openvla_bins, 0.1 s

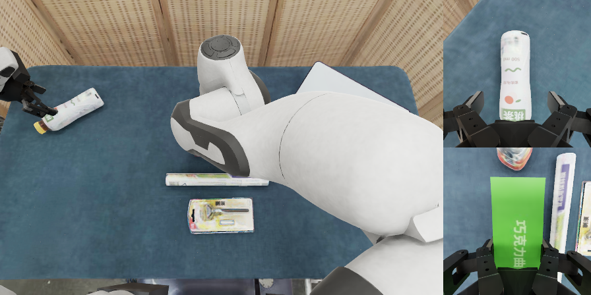R -4 -44 793, 0 39 92, 0 92 -39, 50. L -516 -137 853, 30 16 94, 58 75 -31, 85. Camera 855, 1 -39 -92

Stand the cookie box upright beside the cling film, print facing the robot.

128 128 128 128 128 128 151 128 128 128 128 128 128 254
